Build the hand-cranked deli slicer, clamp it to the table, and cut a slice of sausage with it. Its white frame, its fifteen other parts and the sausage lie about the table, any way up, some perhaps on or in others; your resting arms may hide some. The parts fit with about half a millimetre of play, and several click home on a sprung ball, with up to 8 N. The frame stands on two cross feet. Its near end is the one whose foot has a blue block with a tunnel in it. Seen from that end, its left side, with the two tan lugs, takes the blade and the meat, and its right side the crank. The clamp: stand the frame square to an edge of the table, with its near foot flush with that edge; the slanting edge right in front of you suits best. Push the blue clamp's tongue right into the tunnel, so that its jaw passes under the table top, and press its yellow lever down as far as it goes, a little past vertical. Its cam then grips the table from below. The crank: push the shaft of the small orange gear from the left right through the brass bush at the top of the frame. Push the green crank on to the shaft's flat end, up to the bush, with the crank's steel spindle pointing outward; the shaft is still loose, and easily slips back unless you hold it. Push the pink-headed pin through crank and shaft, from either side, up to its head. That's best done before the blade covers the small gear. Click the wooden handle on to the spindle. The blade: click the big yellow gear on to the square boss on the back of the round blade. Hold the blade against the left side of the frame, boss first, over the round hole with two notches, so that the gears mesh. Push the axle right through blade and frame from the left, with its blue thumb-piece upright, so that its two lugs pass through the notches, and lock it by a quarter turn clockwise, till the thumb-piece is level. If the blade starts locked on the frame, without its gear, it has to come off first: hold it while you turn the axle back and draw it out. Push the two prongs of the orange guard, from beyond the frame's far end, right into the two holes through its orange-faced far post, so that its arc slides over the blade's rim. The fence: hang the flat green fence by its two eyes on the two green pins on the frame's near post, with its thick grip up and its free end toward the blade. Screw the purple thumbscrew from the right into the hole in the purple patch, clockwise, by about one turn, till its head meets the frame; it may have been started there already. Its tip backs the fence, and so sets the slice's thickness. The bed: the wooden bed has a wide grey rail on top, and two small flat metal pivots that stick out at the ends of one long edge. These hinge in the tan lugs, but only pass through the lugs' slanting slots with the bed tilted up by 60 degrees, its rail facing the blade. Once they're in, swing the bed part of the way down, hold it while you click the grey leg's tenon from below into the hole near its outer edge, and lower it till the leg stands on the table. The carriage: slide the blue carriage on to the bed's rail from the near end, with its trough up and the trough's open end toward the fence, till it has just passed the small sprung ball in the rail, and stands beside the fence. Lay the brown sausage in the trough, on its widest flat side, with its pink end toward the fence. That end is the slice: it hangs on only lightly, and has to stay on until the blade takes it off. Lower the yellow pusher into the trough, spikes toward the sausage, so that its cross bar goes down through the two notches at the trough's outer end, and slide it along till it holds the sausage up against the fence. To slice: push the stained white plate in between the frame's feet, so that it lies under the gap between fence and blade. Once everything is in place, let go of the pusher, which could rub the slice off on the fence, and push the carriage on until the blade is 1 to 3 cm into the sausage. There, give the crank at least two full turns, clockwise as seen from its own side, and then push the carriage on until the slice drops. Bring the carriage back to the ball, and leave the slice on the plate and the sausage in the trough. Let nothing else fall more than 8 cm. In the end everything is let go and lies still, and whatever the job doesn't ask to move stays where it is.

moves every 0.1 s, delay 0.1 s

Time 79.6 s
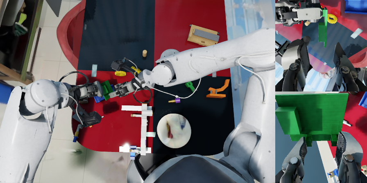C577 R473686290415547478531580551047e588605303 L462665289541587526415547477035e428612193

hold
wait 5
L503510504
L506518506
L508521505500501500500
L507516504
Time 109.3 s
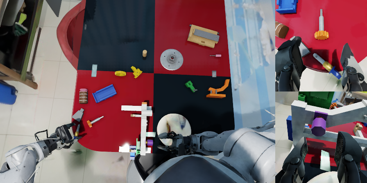C577 R524718237400501501501475597045e644662247 L428717252563563545546517413059e419626169

R497501497503501501500
hold
hold
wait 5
R492500501
R486500501
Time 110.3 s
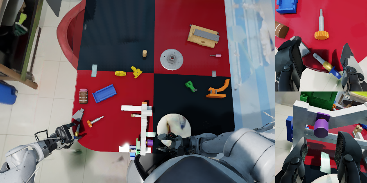C577 R523719237400501502502473596045e643664246 L428717252563563545546517413059e419626169

R485498501
R488498500
R492498500
R493498500
R493499499
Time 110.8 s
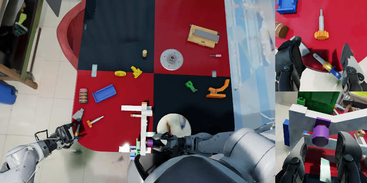C577 R517719237400501502502472596045e641668244 L428717252563563545546517413059e419626169

R493499499
R494499500
R494499500
R494500500
R497499500
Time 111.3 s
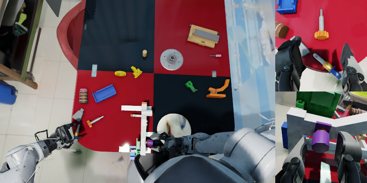C577 R514718237400500502502473596045e640669244 L428717252563563545546517413059e419626169

hold
hold
hold
R500500500499500500460
R500500500499500500460
R500500500500500501469
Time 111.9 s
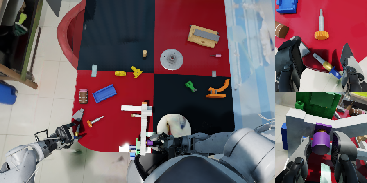C577 R514718237400500502502473596028e640670244 L428717252563563545546517413059e419626169

R500500500500500501473
R500500500500500500473
R499499500500500500473
R500499500
R500499500
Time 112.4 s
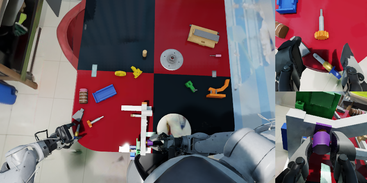C577 R514718237400500502502473596028e640670244 L428717252563563545546517413059e419626169

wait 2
R500500499481500501490
R498500499462500501490
R496500500456500502490
R497500500456500502490
R499500500457500502490
R500500499457500502490
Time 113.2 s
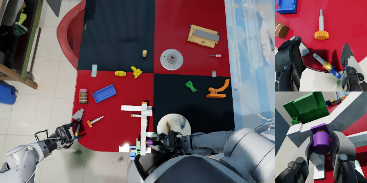C577 R514719237400499503502549587028e639670244 L428717252563563545546517413059e419626169

R501500499456500502490
R500500499456500502490
R498500499457499502490
R498500499457499502490
R499500499457499502490
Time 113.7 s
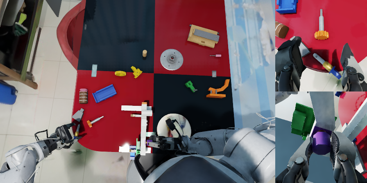C577 R513719237400499504500596529028e639670245 L428717252563563545546517413059e419626169

R499500499457499502490
R500499499476499501490
R500499499495499500490
R498499499
R497499499
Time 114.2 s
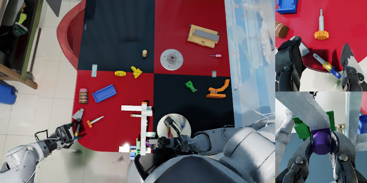C577 R513719237400500504499599484028e638670250 L428717252563563545546517413059e419626169

R500500500
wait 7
R500500500500500500515
R500500500500500500515
R500500500500500500513
hold
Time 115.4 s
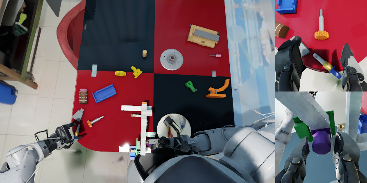C577 R513719237400500504499599484042e638670249 L428717252563563545546517413059e419626169

hold
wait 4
R500500500519500499500
R500500500538500498500
R500499501543501499500
R500499501543501499500
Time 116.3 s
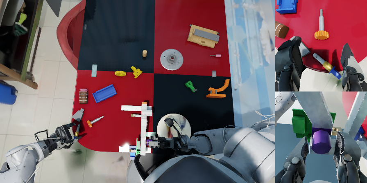C577 R513719237400499502500596529042e639670247 L428717252563563545546517413059e419626169

R500501501543501498500
R500500501544501498500
R500499501543501499500
R500499501543501499500
R500500501544500498500
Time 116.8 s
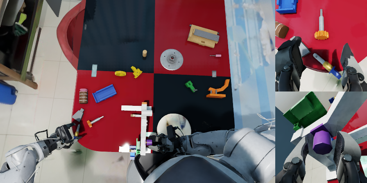C577 R513718237400500503502543590042e639670244 L428717252563563545546517413059e419626169

R501500499543500498500
R500499499543500499500
R500500499544500499500
R500501501525500499500
R501501501505500499500
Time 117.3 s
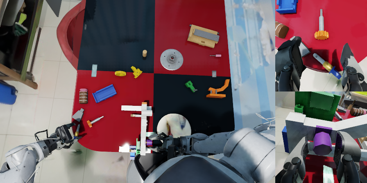C577 R513718237400500503503473596042e639671245 L428717252563563545546517413059e419626169

R500501501
hold
R500500500500500500460
R500500500500500500460
R500500500500500500471
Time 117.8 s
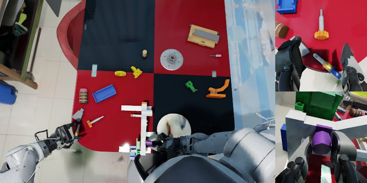C577 R513718237400500503503473596030e639671245 L428717252563563545546517413059e419626169

R500500500500500500471
R500500500500500500471
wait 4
R500500500481500501490
R498500500462500501490
R498500500456500502490
R499500500456500502490
R501500500457500502490
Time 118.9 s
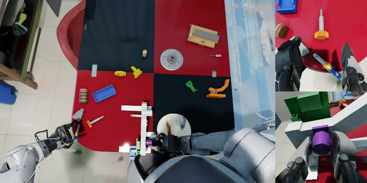C577 R513718237400499503503535594030e639671245 L428717252563563545546517413059e419626169

R501500500457500501490
R499501500457500501490
R498501500457500502490
R496501500457500502490
R497500499456500501490
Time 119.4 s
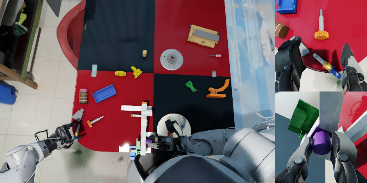C577 R512719237400499504501593537030e638671246 L428717252563563545546517413059e419626169

R500500499457500501490
R502500499457500502490
R502500499476499502490
R500500499496499501490
R499500499
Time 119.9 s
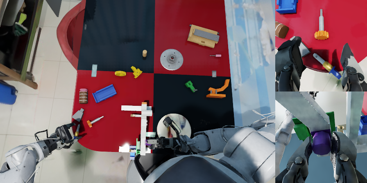C577 R512719237400500504499599484030e637671249 L428717252563563545546517413059e419626169

R497500499
R500500500
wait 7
R500500500500500500514
R500500500500500500513
R500500500500500500511
hold
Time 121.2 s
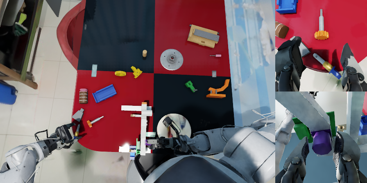C577 R512719237400499504499599484042e637671249 L428717252563563545546517413059e419626169

hold
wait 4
R500500500519500499500
R500500500538500498500
R499499501543501499500
R499499501543501499500
